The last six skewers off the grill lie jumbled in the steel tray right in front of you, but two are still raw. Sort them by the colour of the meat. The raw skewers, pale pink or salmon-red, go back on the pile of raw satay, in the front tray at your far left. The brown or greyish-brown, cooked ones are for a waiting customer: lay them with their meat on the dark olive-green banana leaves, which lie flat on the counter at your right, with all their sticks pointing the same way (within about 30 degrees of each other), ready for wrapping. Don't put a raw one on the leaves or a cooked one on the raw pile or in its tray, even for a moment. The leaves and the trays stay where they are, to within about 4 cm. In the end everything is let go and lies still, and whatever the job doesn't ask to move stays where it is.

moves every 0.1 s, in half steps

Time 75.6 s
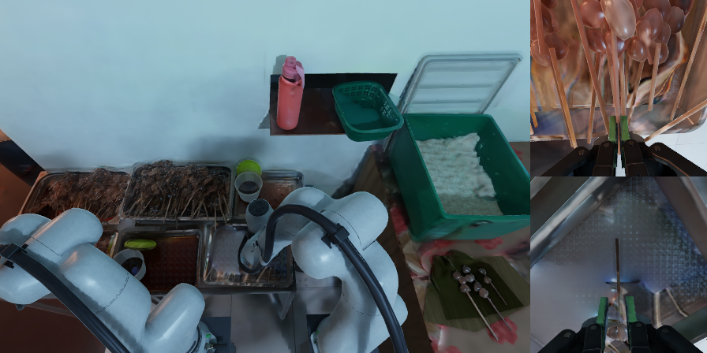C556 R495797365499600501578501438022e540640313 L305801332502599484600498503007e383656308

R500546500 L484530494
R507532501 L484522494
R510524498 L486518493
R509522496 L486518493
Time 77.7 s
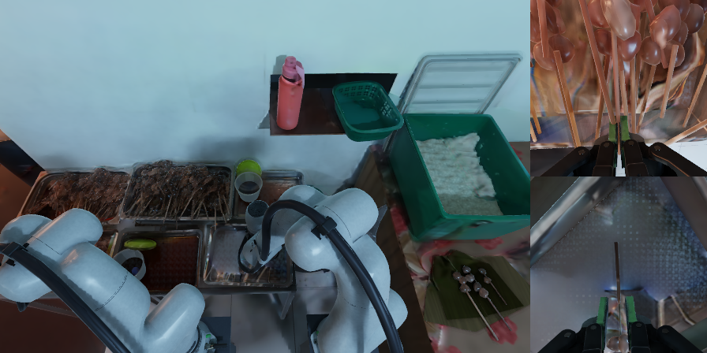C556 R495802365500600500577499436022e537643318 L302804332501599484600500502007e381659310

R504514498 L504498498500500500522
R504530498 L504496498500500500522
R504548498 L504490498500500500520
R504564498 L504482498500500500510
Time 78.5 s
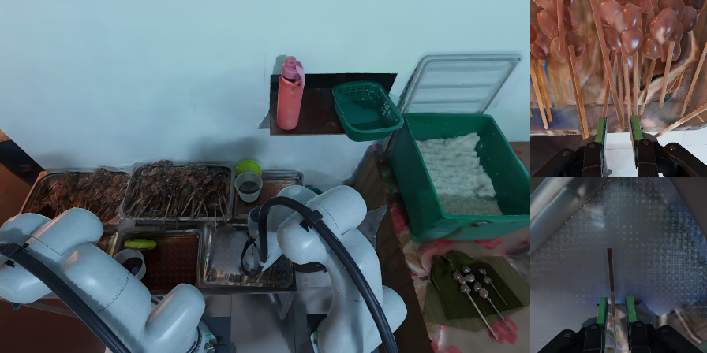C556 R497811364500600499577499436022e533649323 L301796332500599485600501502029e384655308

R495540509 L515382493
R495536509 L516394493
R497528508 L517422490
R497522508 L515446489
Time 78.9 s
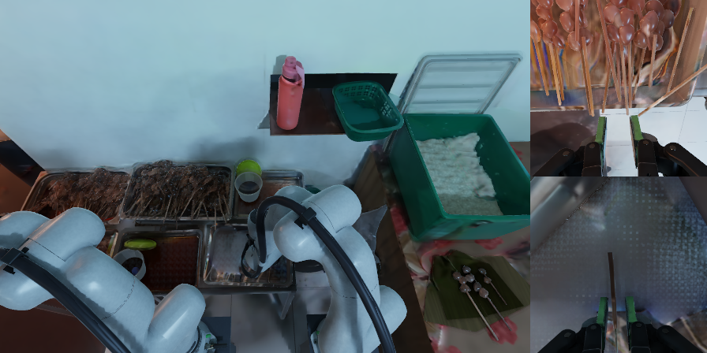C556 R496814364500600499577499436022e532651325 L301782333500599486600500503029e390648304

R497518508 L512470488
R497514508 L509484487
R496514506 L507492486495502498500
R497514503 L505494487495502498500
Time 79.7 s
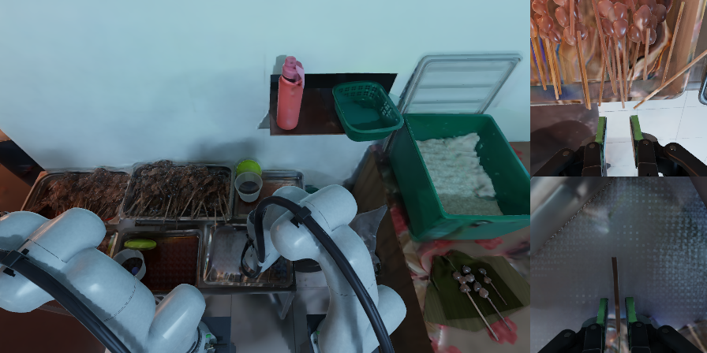C556 R496817365500600500577499436022e530653326 L303779332501599484600499502029e391646303

L500494496
hold
hold
hold
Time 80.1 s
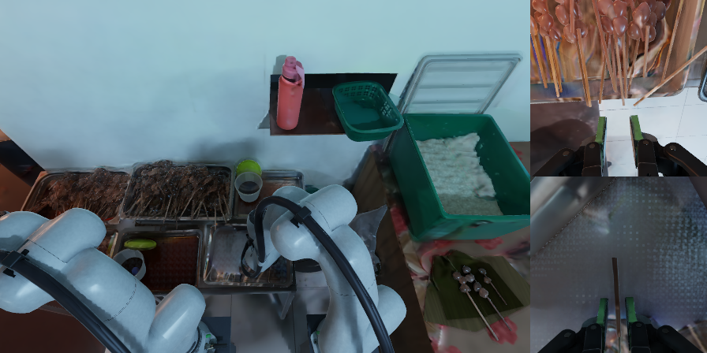C556 R496817365500600500577499436022e530653326 L303778331501599484600499501029e391646303

hold
R501498497500498500478
R501498497500498500478
R501498497500498500480
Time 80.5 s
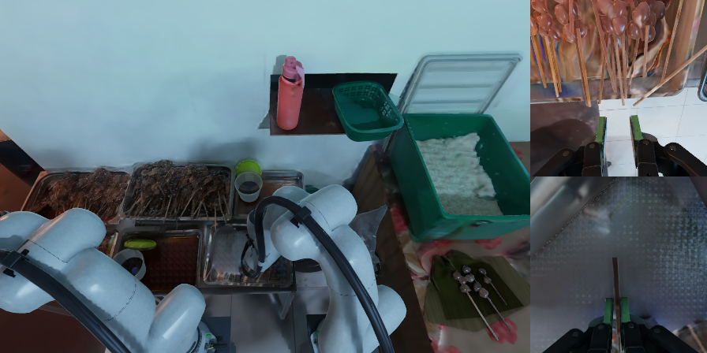C556 R496817365500600500577499437007e530653326 L303779331501599484600499501029e391646303

R501498497500500500489
R502498499500500500495
hold
hold
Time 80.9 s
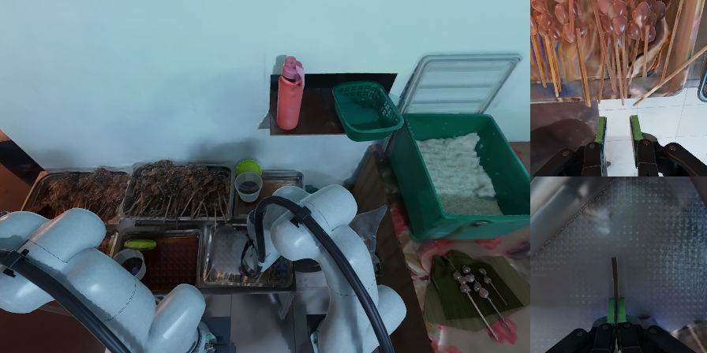C556 R496817365500600500577499437004e530653326 L303779331501599484600499502029e391646303

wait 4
R501486497
R501474497
R501430497
R503388497
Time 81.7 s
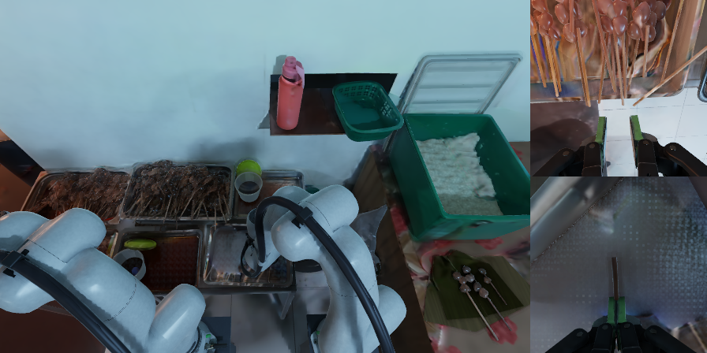C556 R495814366500600501578501437004e532651324 L303779331501599484600499502029e391646303

R506354493
R508332488
R510324484
R513326481
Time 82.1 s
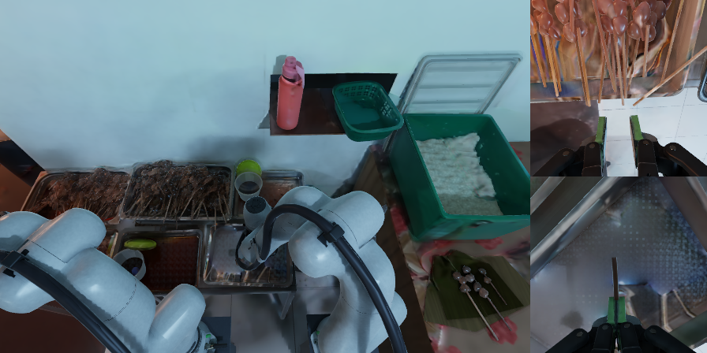C556 R494793368500600502577501436004e540640312 L303779331501599484600499502029e391646303

R515376480
R515424480
R515468480
R511494482494496501496
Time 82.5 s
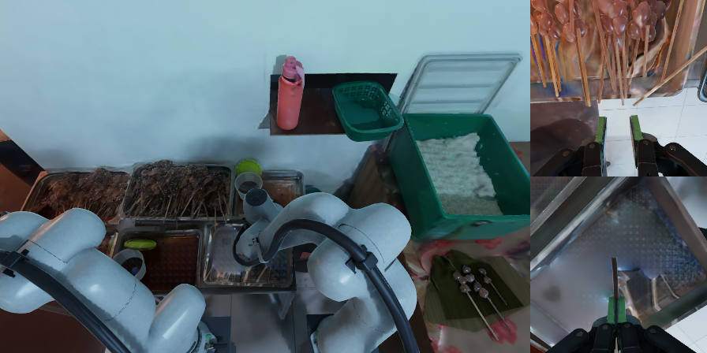C556 R495780367500600503577501436004e547633302 L303779331501599484600499502029e391646303

R509502485494496501496
R504500489494498501496
R502498495
R501496497
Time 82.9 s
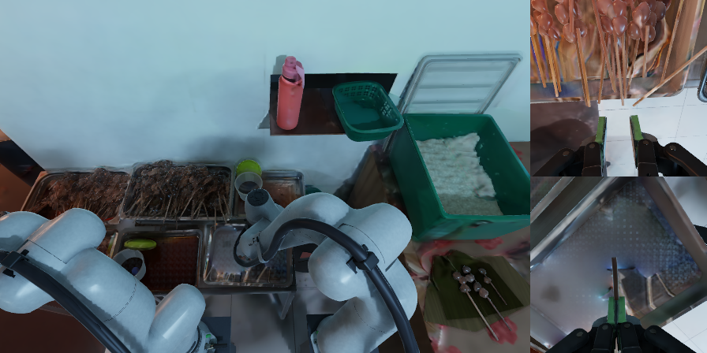C556 R496781365500600500577500437004e547633302 L303779331501599484600499502029e391646303

R500494500
R498494501
R496494502
R496496502
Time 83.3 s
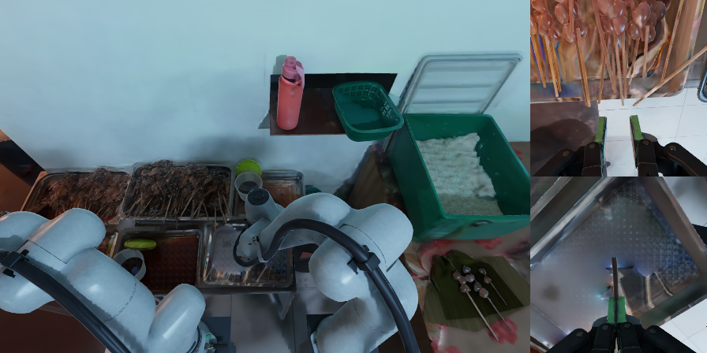C556 R496780365500600500578500437004e548633301 L303779331501599484600499502029e391646303

hold
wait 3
R507496501
R515492500
R532482498
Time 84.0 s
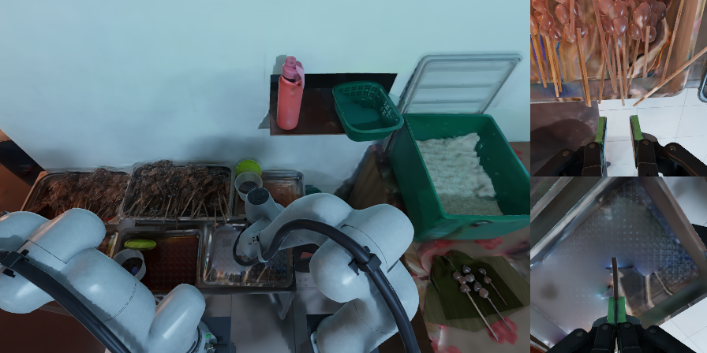C556 R496780365500600499577499437004e548632301 L303779331501599484600499502029e391646303

R548472495
R583454489502514499496
R615436483502528499496
R647418475503542501496
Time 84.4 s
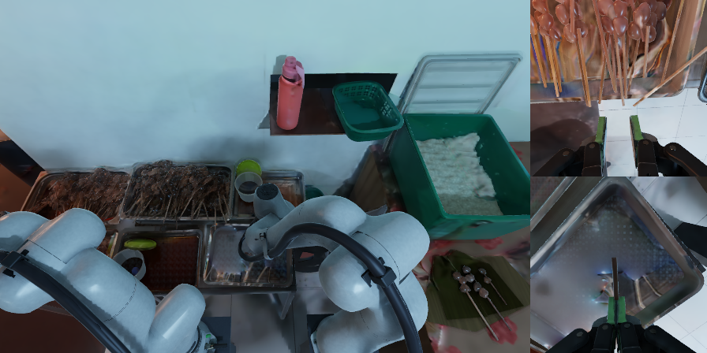C556 R506774365501600498572498431004e553630294 L303779331501599484600499502029e391646303

R666404468504552500496
R677396463504558500496
R677394459504562500496
R675394455506562499496
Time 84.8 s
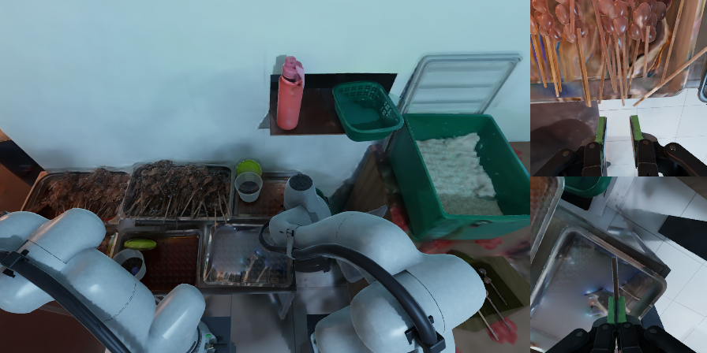C556 R531760363501600497551497414004e565628274 L303779331501599484600499502029e391646303

R672398457506562499496
R672402459508562499496
R673404461507562497496
R673406461506564495496
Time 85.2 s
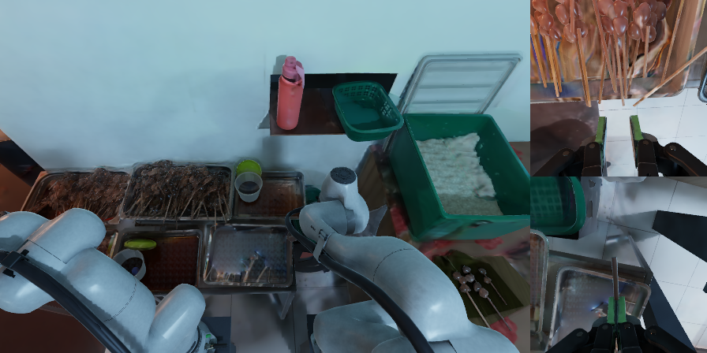C556 R556744358499600497524498403004e569632251 L303779331501599484600499502029e391646303

R671408461506564495496
R669408460505564496496
R669404460504564494496
R668402459502564495496
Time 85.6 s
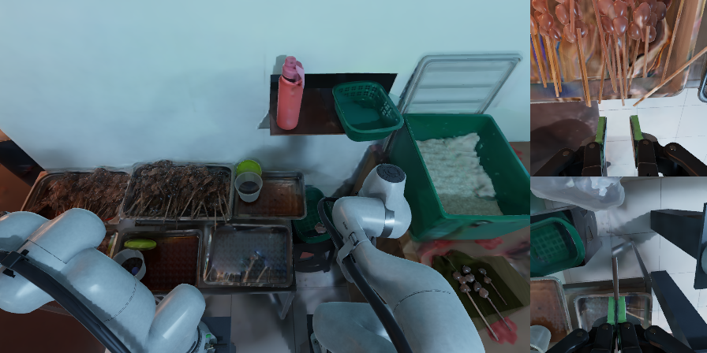C556 R580730352499600499493499400004e564638237 L303779331501599484600499502029e391646303

R668402454502564495496
R667410442499564494496
R665418429499564494496
R661438409498564495496
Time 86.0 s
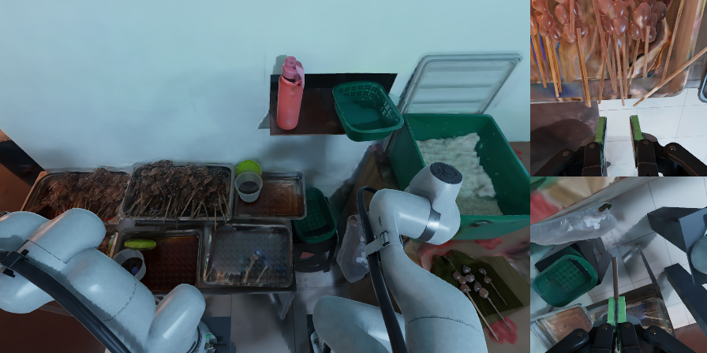C556 R603716342499600500464500407004e556641232 L303779331501599484600499502029e391646303

R658458393498564495496
R651490378498564495496
R645518370496566495496
R638548369497566497496
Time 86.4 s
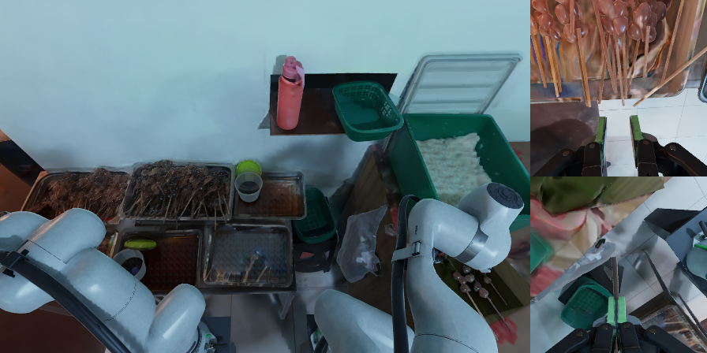C556 R624713324499600500438500422004e549643232 L303779331501599484600499502029e391646303

R634568371497566497496
R632590380497564497496
R636608389496564495496
R637622400496564495496
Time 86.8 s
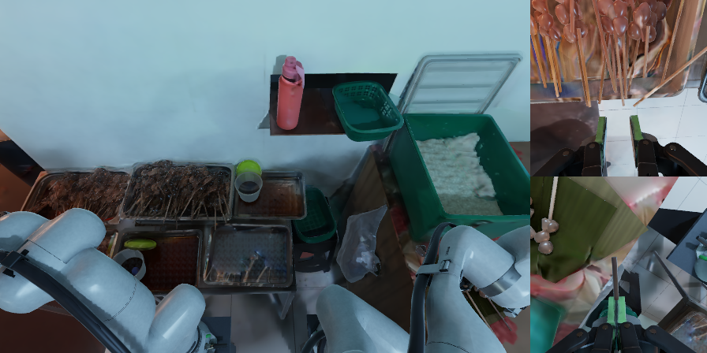C556 R641723305499600502417500444004e545641236 L303779331501599484600499502029e391646303

R639630404493564494496
R630628414491554495496
R621624423489544496496
R605612437489528496496
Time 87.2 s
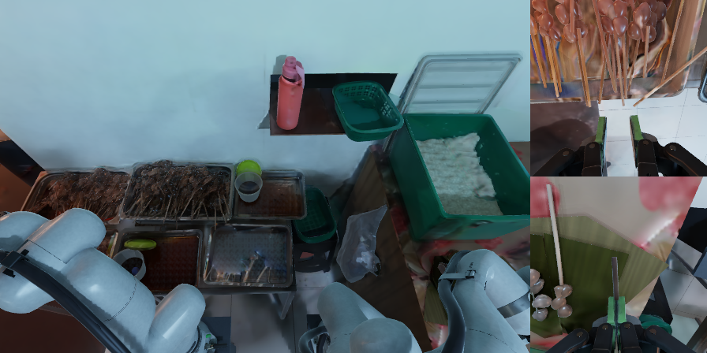C556 R656739293499600503406500467004e553635246 L303779331501599484600499502029e391646303

R596600445489518496496
R579586457489510496496
R566578470492504497496
R549568487494500496496
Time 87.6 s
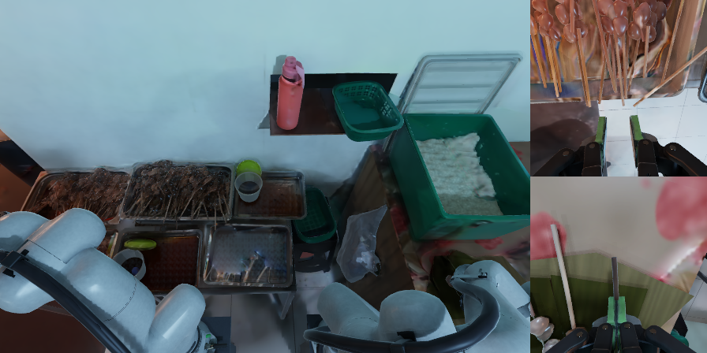C556 R664750287499600500404499473004e564631254 L303779331501599484600499502029e391646303

R538562496
R530552499
R524548500
R522536499
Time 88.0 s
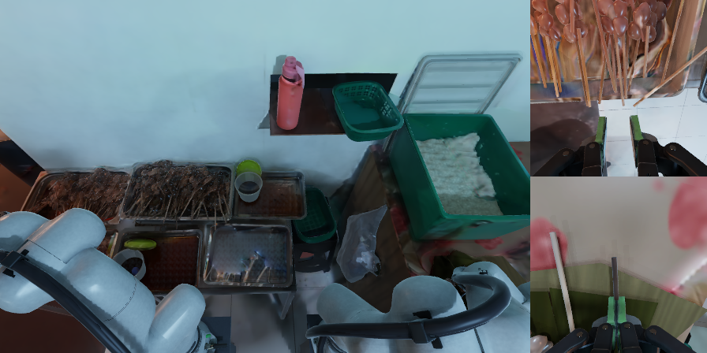C556 R666756286498600499404498472004e569629259 L303779331501599484600499502029e391646303

R520526500
R518520501
R516514501
R516514501
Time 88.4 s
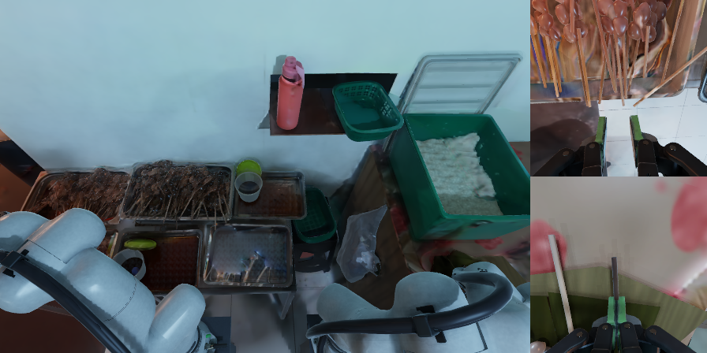C556 R667758286499600498404498472004e571629261 L303779331501599484600499502029e391646303

R516514501
R512512501
R507510501
R503506501
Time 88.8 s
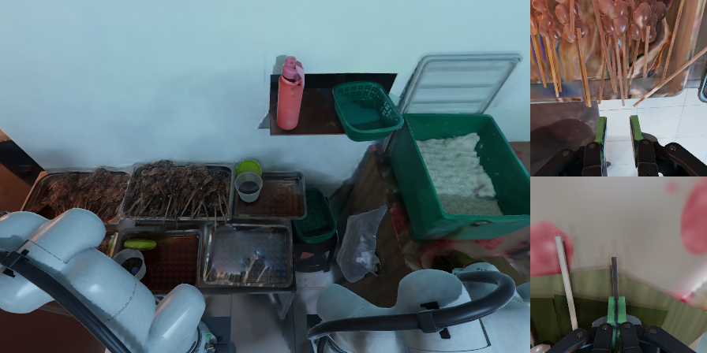C556 R668759286500600498404500472004e572629262 L303779331501599484600499502029e391646303

hold
hold
hold
hold
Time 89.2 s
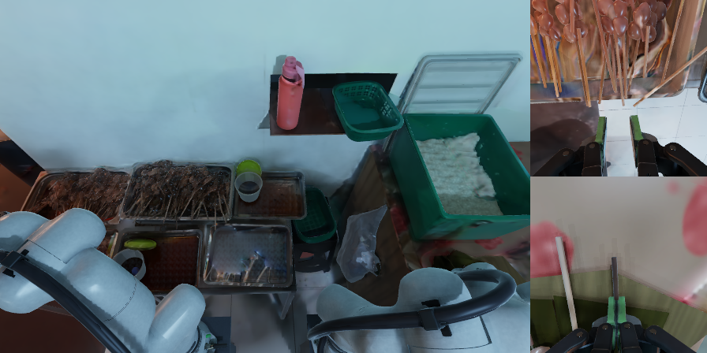C556 R668760286500600498404500472004e573629262 L303779331501599484600499502029e391646303

R498496501502500499526
R498496501502500499526
R498488501502500499524
R498482501500500500516
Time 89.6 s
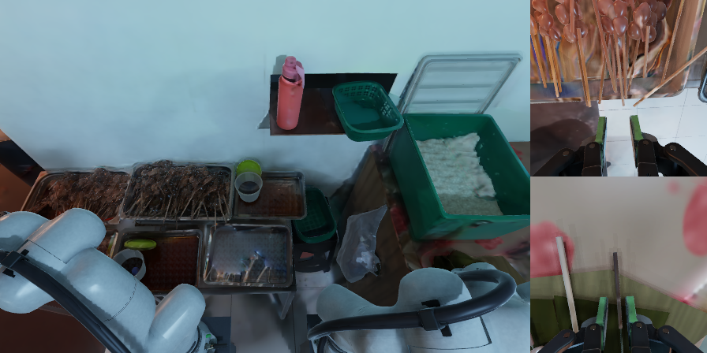C556 R669759286501600498404500472026e572629262 L303779331501599484600499502029e391646303

R498456501500500500507
R497430499
R497400497
R494378492
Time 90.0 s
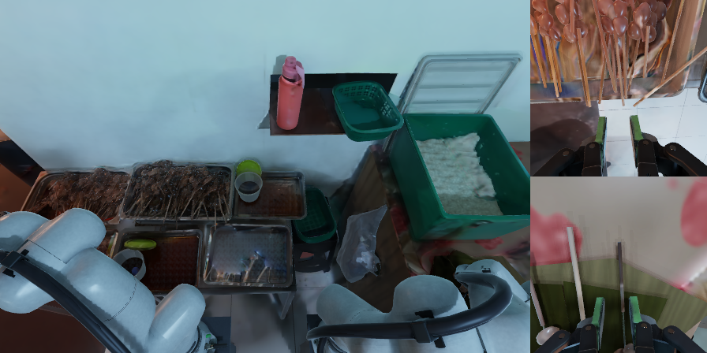C556 R669752288501600500404500471030e569630259 L303779331501599484600499502029e391646303

R494378487
R493388484496504500500
R492416482496506500500
R491438480494506501500
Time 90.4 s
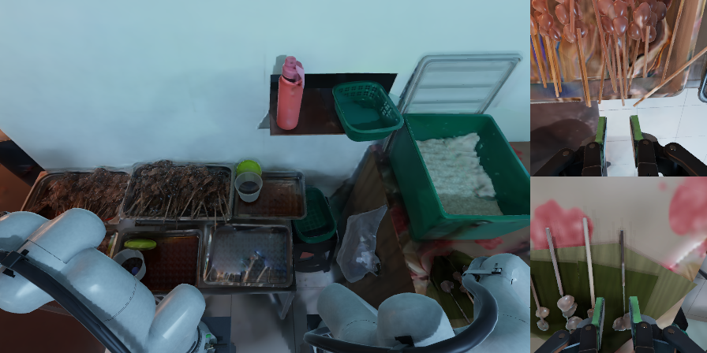C556 R670738289501600502405502470030e562631252 L303779331501599484600499502029e391646303

R491462480492506501500
R491476480490506502500
R492484482489506501500
R492488482489506501500
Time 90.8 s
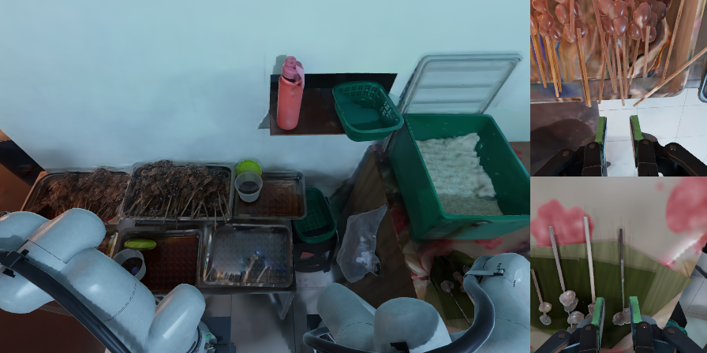C556 R669736289501600503405502470030e561632251 L303779331501599484600499502029e391646303

R494488481489506501500
R494488481489506501500
R495488485492506501500
R498490490496504500500
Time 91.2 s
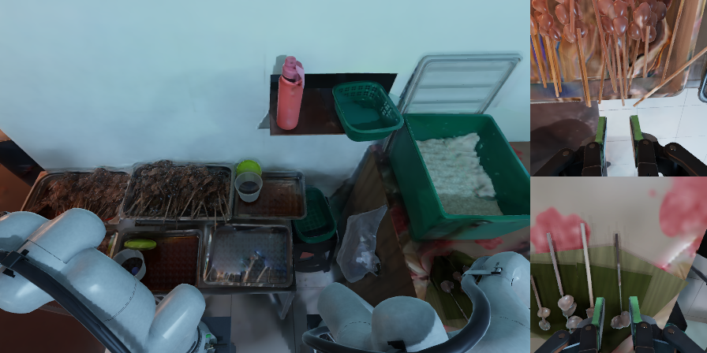C556 R669735287500600499404500472030e560631252 L303779331501599484600499502029e391646303

R499494494
hold
hold
hold
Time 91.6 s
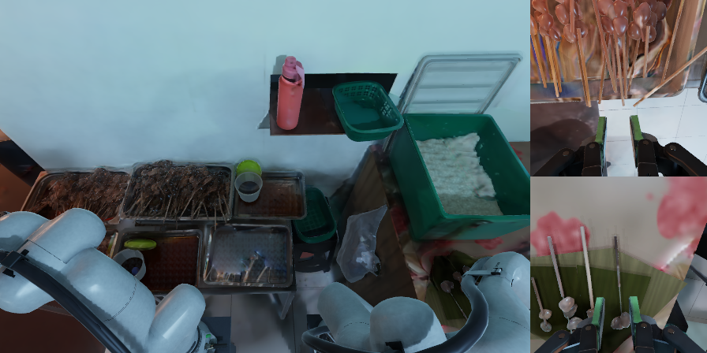C556 R669734286501600498404500473030e559632251 L303779331501599484600499502029e391646303

hold
hold
hold
hold
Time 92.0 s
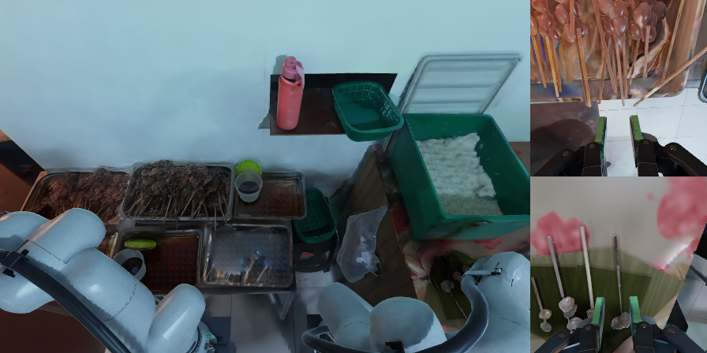C556 R669734286501600498404500473030e559632251 L303779331501599484600499502029e391646303

hold
hold
hold
hold
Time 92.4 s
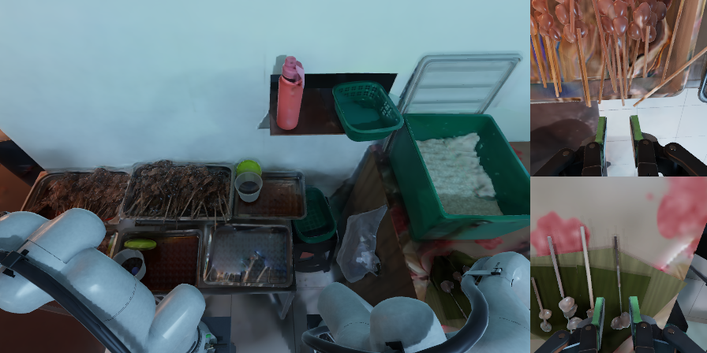C556 R669734286501600498404500473030e559632251 L303779331501599484600499502029e391646303

hold
hold
hold
hold
